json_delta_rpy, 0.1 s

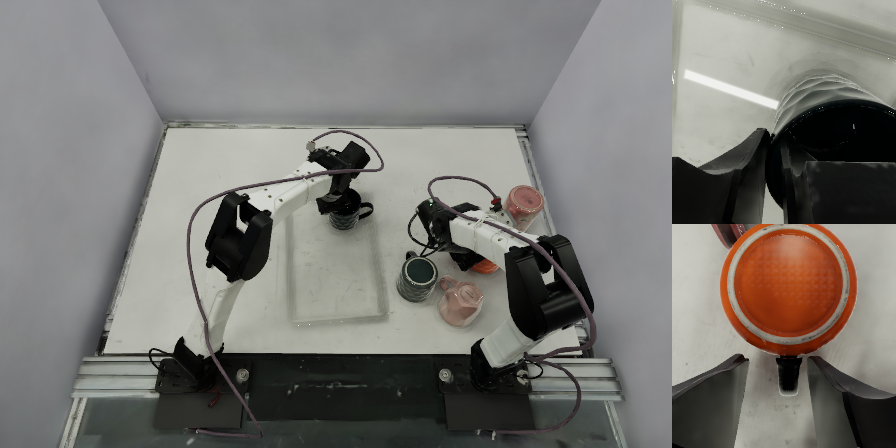R 285 -315 67, 29 -71 -65, -93 -36 -3, 42. L 408 38 68, 44 19 -88, 34 -94 -3, 7. Camera -175 8 962, 51 1 -86, 0 -100 -1

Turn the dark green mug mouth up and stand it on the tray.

{"right": {"grip": 0.49}, "left": {"position": {"x": -0.3, "y": 0.0, "z": -0.3}, "rotation": {"roll": 0.1, "pitch": 0.2, "yaw": -0.2}, "grip": 0.00}}
